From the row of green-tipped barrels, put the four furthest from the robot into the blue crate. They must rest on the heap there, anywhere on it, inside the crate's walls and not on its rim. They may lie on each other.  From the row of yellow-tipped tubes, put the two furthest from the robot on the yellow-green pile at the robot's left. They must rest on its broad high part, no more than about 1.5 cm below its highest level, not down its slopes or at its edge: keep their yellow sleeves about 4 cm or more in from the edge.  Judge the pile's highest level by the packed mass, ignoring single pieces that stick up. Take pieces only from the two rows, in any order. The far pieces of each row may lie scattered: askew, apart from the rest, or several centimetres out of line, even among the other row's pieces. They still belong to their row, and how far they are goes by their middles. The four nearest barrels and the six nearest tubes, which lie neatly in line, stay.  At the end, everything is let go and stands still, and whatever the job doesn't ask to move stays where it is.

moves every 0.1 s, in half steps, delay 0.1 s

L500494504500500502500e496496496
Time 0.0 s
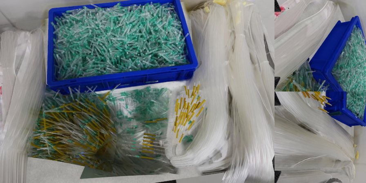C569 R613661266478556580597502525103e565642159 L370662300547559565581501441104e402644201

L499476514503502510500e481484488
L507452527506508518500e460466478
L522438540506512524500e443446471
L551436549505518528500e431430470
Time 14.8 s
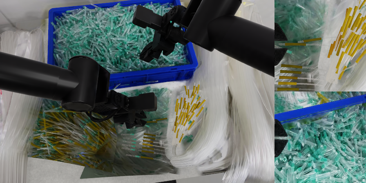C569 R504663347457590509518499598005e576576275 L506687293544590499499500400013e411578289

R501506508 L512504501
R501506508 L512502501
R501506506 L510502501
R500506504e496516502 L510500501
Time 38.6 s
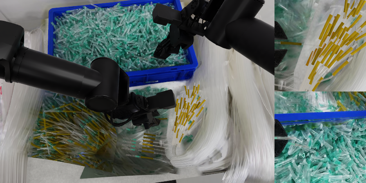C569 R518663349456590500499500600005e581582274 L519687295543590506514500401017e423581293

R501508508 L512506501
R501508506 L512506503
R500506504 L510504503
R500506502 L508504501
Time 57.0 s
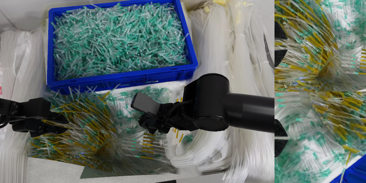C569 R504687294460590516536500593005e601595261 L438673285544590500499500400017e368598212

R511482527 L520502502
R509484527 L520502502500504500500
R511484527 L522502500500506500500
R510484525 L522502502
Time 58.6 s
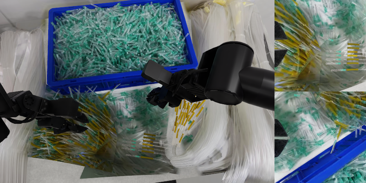C569 R511674312460590516536500593005e601586262 L455675286543590494487500401017e368590234

R508482525 L518504502
R508482523 L516504502500504502500
R508482525 L518504502500506502500
R506484524 L518504504
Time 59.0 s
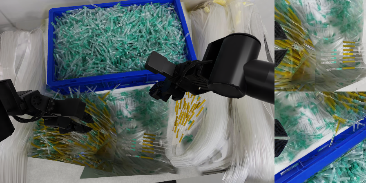C569 R513671316460590516537500593005e601584262 L459675286543590493485500401017e369587240

R506484526 L516504502500504500500
R506484526 L516506502500506500500
R508486525 L516506500
R508488525 L518508500498504502500
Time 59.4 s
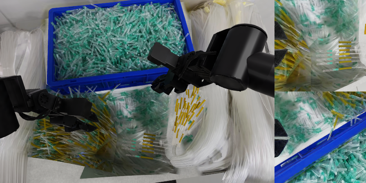C569 R515668320460590516537500593005e601582262 L463675287544590493482501402017e371584246

R508488525 L518506500498506502500
R506488526 L516506502
R506490526 L518508502500504502500
R507490527 L518510502500504500500
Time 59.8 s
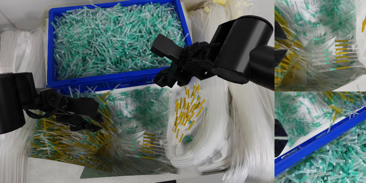C569 R517665326460590516537500593005e600580263 L467676287543590491479500402017e374581253

R507492527 L518510500500506500500
R509492527 L516510500
R509494527 L518510500500504502500
R509496527 L518510500500504502500
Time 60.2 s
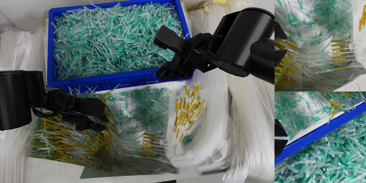C569 R519663331460590516537500593005e598579264 L471678287542590490476501403017e377579259

R507496527 L518510500500506500500
R509498527 L518512500
R509498527 L516512500498504502500
R509500527 L518512500498506502500
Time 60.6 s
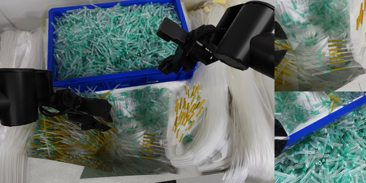C569 R521662335460590516537500593005e597578265 L475679287542590489473501404017e380578264

R509500527 L518512502
R509502527 L516514500500504500500
R509502527 L516514498
R509502527 L516516500500504500500
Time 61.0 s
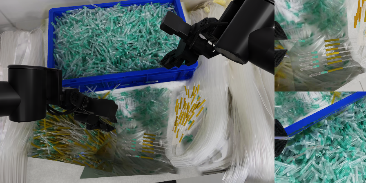C569 R524662341460590516537500593005e595578266 L479681287542590487470501405017e385578269

R509504527 L516516500500506500500
R506506526 L516516500
R506506524 L514514501498504500500
R506508520 L512512499
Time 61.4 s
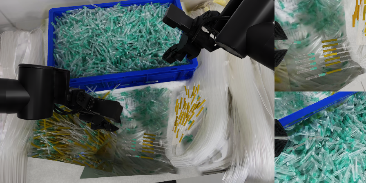C569 R526662347460590517537499593005e592578268 L482684287542590486467501406017e388578273

R506508518 L510512501
R503508514 L510510501
R503508512 L510510501
R503508512 L508510499
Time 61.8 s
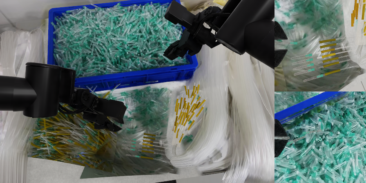C569 R527663350460590517537499593005e591579269 L484685288541590485466500406017e390579275

R503508512 L508510499
R501508510 L506508499
R501506508 L506506501
R501506506 L504506502
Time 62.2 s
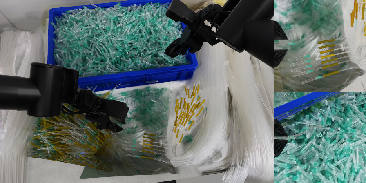C569 R528663352460590517537499593005e589580270 L485687288541590485466500406017e392580276

R501506506 L504506502
R499508506 L504506500
R499508506 L506506499
R501508506 L506506501
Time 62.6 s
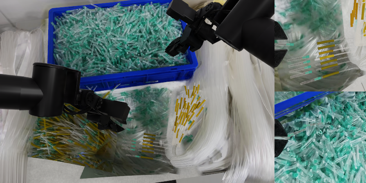C569 R528664354460590517537499593005e588580270 L486687288541590485466500406017e393580277

R501508506 L504506502
R501508506 L504506502
R500508504 L506506499
R501508506 L506506501
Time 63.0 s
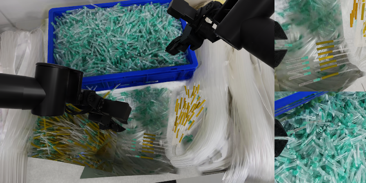C569 R529664356460590517537499593005e587581271 L487688288542590485466500406017e394580278

R501508506 L504508502
R499508506 L504508502
R498506502 L502504500
R498506498
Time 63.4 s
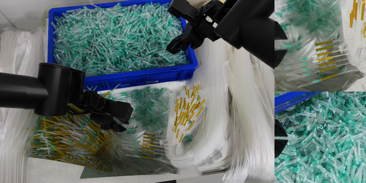C569 R530665357460590517537499593005e586581271 L488689288541590485466500406017e395581279

R498504498
R498504498
R498504498
R498504498
R498504498
R498504498
R498504498
R498504498
hold
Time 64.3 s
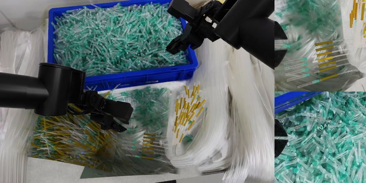C569 R530665357460590516537500593005e586581272 L488689288541590485466500406017e395581279

hold
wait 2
R498510500 L504510496
R500518500 L507518491
R500518500 L507518489
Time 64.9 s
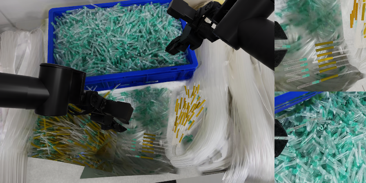C569 R529667356460590516536500593005e586582272 L489691287541590485467500406017e395582279

R502518502 L503518494
R500516502 L502518498
R502514500 L500516498
R500510500 L500514496
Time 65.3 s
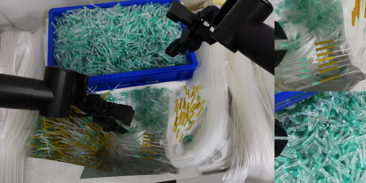C569 R529670356460590516536500593005e585584272 L489694287542590485467500406017e397584280

R500510502 L500512498
R500508502500500500514 L500506498500500502483
R502504500500500500514 L500502498500500502483
R502500500500500500512 L500500498500502500488
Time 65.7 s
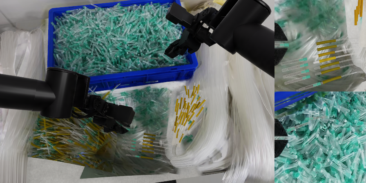C569 R529671357460590516536500593013e585585272 L489695287541590486467500406004e397584281

R502500500500500500505
hold
hold
hold
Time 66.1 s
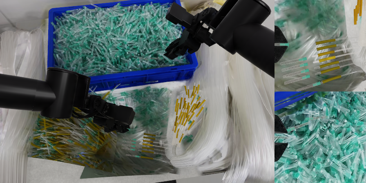C569 R529671357460590516536500593017e585584272 L489695287541590485466500406004e397584281

hold
R502488500 L500488500
R502476500 L500476500
R500466502 L502468502
R500464504 L502466504
R500464504 L502466504
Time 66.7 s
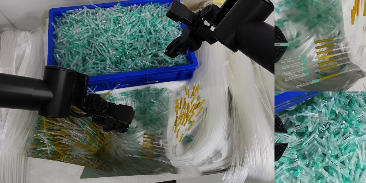C569 R529667356460590516536500593017e585583272 L489691286541590485466499406004e396582280

R500476502 L502478504
R500488502 L502490504
hold
hold
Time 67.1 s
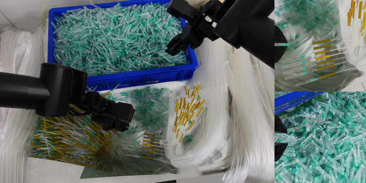C569 R529664356460590516536500593017e586581272 L489688287541590485466500406004e395580279

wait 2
R500494500 L499492508
R500492500 L498486518
R500490500 L496482526
R500490500 L495482531
R500490500 L495482531
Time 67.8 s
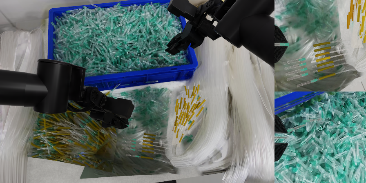C569 R530663357460590516536500593017e586580271 L488685289541590484466499406004e395579279

R500492498 L495482531
R502492498 L497482528
R502492498 L497482530
R502492498 L495482531
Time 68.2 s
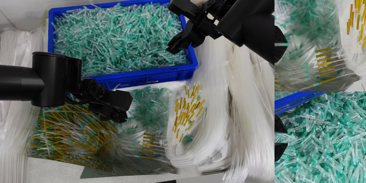C569 R530662356460590516536500593017e587579271 L487681294541590484466499406004e394577278

R502492498 L495482531
R504492498 L495482529
R504492498 L495482529
R502492496 L495482531
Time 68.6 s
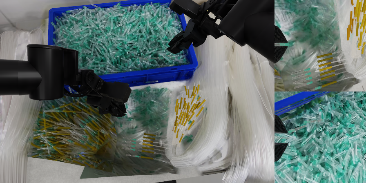C569 R531660356460590516536500593017e588578271 L486678299541590484466499406004e394576278

R502492496 L495482531
R504492498 L495482529
R506494497 L495482529
R504494496 L495482531
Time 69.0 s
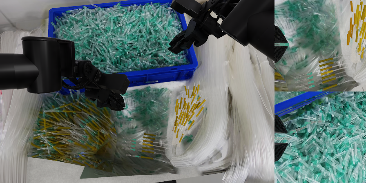C569 R531659355460590516536500593017e589578270 L485675304541590484466499406004e394575277

R504494496 L497482530
R504494496 L497482528
R506496495 L496482526
R506496495 L497482528
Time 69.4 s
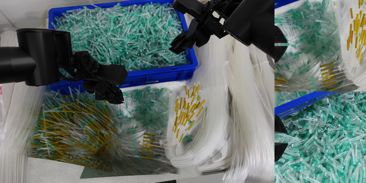C569 R532658354460590516536500593017e590577269 L484671309541590484466499406004e394573277

R506496495 L497482528
R506496495 L495484529
R506496497 L495484529
R506496497 L495484529
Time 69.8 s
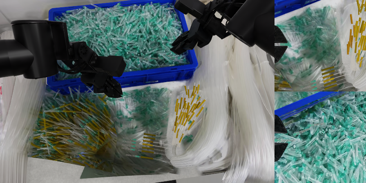C569 R533657353460590516536500593017e591577269 L483668313541590484466499406004e394573278

R506498495 L497484530
R508498495 L497486530
R508498495 L495486531
R508498495 L495488531
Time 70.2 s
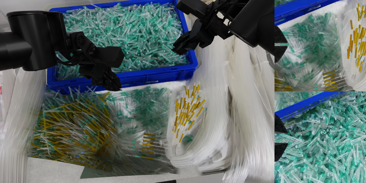C569 R534657352459590516536500593017e593576268 L482665318541590484466499406004e395572278

R506500495 L495488531
R508500495 L495490531
R508500495 L495492531
R508498495 L495494531
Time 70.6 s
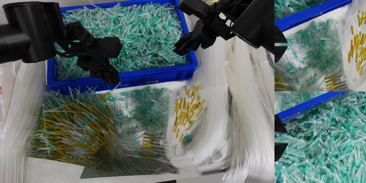C569 R535656351459590516536500593017e594576267 L481663324541590485466500406004e396571279

R506498495 L495498529
R506498495 L495500529
R508500495 L495502529
R508500495 L495502531
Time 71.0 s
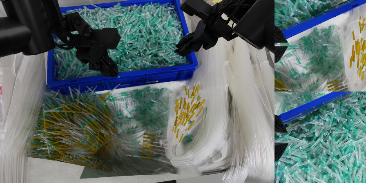C569 R536656350459590516536500593017e595575266 L480661329541590485466500406004e398572281

R508500495 L495504531
R508500495 L495506529
R508500495 L495508527
R506500497 L494508525
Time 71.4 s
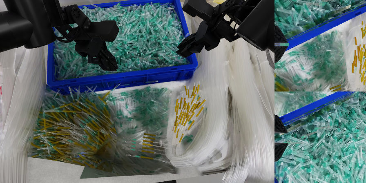C569 R538656349459590516536500593017e597575265 L479661336541590485466500406004e401573283

R506500497 L496506522
R506500497 L496506520
R506500497 L498508518
R504502498 L498508516
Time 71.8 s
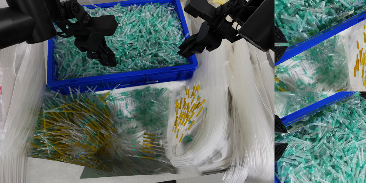C569 R539656349459590516536500593017e597575264 L478662340541590485466500406004e403574284

R504502498 L497508514
R504500498 L497508512
R504500498 L497508510
L499508510
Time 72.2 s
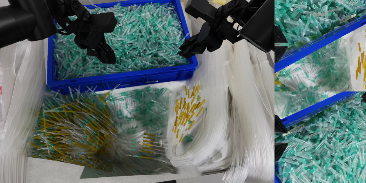C569 R539656348459590516536500593017e598575264 L477663343541590485466500406004e405575285

L499506508
R504502500 L499506508
R504502500 L499506508
R504500498 L499508508
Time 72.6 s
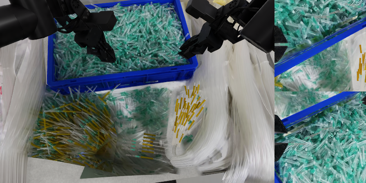C569 R540656348459590516536500593017e598575264 L477663344541590485466500406004e406575286

L499508506
L499508506
R502500500 L499508508
R504500500 L499508508
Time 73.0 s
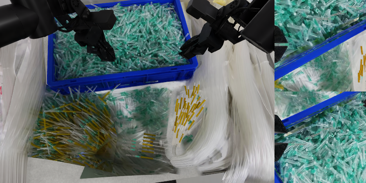C569 R540656348459590516536500593017e599575263 L477664346541590485466500406004e407576286

L499508508
R502500498 L499508508
R502500498 L499508508
L500506504
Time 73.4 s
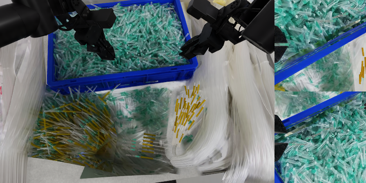C569 R540656347460590516536500593017e599575263 L476664347541590485466500406004e408577287

L500504500
hold
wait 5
L500512500
L500524500
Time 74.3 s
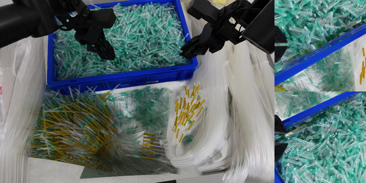C569 R541656347460590516536500593017e599575263 L476665348541590485466500406004e408578287

L500528500
L500526500
L500520500
L500516500
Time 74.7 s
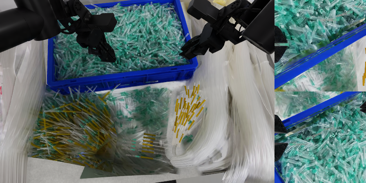C569 R541656347460590516536500593017e599575263 L477669348541590485466500406004e409580288

L500508502502498500514
L498504502502498500514
L498500498500500500512
L498500500500500500506
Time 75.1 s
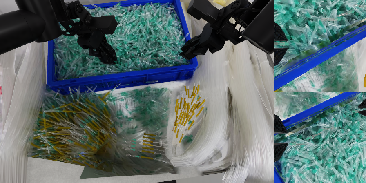C569 R541656347460590516536500593017e599575263 L477671348541590486466500406014e409581288

hold
hold
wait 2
L498488500
L498476500
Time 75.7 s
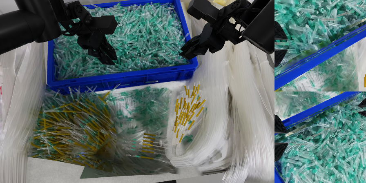C569 R541656347460590516536500593017e599575263 L477671347541590485466500406017e409580288

L500462502500500500527
L502454502500500500527
L502442504502500500521
L502436504502500500509
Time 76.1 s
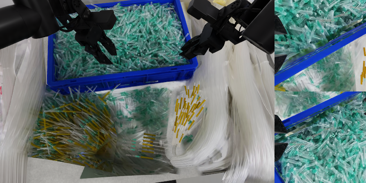C569 R541656347460590516536500593017e599575263 L476663347540590485466499406042e408577287

L502456504
L502480504
hold
hold
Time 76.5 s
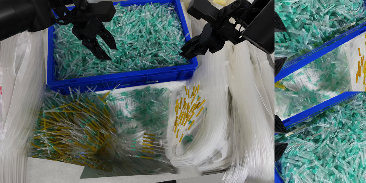C569 R541656347460590516536500593017e599575263 L477658348541590486466500406045e407574286

hold
hold
hold
hold
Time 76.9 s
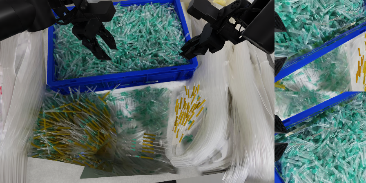C569 R541656347460590516536500593017e599575263 L476658348541590486466500406045e407574286

hold
hold
hold
hold
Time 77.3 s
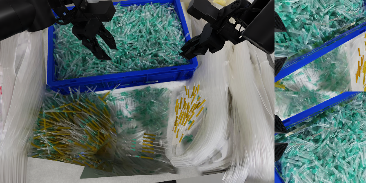C569 R541656347460590516536500593017e599575263 L476658348541590486466500406045e407574286

hold
hold
hold
hold
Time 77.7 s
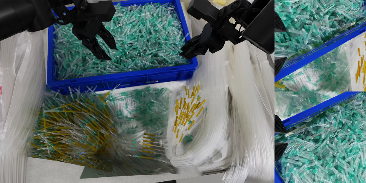C569 R541656347460590516536500593017e599575263 L476658348541590486466500406045e407574286

done
